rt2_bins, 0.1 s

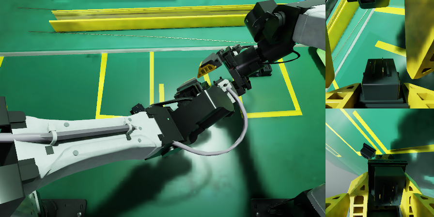R 311 -108 120, -18 74 -65, -58 -61 -54, 62. L 300 -86 94, 76 -32 -56, -63 -55 -55, 42. Camera 52 13 563, 39 0 -92, 0 -100 0

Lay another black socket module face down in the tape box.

0 128 128 128 128 127 129 86 128 128 128 128 128 128 255
